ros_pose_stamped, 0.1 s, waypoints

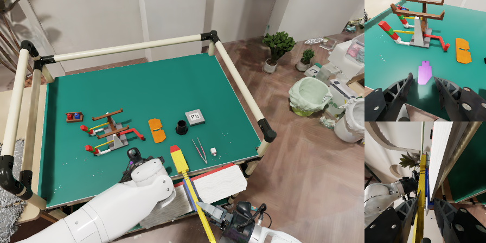R 366 -92 53, 71 71 -3, 4 -9 -99, 33. L 534 70 30, 58 18 -79, 34 -94 4, 48. Camera 183 14 767, 56 -15 -82, -24 -97 1
right_pose: {position: {x: 0.3657, y: -0.0920, z: 0.0531}, orientation: {x: -0.676, y: 0.244, z: -0.296, w: 0.629}}
right_gripper: {position: 0.0330}
left_pose: {position: {x: 0.5335, y: 0.0697, z: 0.0304}, orientation: {x: -0.932, y: -0.168, z: -0.320, w: 0.039}}
left_gripper: {position: 0.0482}

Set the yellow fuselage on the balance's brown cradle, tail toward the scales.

right_pose: {position: {x: 0.3657, y: -0.0918, z: 0.0532}, orientation: {x: -0.674, y: 0.242, z: -0.291, w: 0.634}}
right_gripper: {position: 0.0000}
left_pose: {position: {x: 0.4380, y: 0.0715, z: 0.0765}, orientation: {x: -0.915, y: -0.112, z: -0.331, w: -0.203}}
left_gripper: {position: 0.0450}
